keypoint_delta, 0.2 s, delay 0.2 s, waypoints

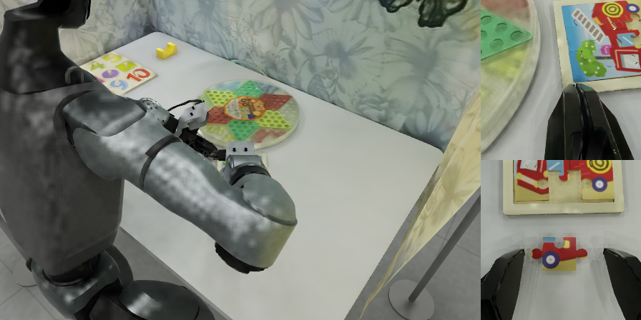R 3 550 465, 3 83 56, 100 -1 -3, 59. L -55 565 604, 82 57 -9, -11 1 -99, 0. Camera 579, 0 70 72, 100 0 0

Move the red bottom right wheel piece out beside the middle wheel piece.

R501499546494498499503501498 L497504501496505498496506498
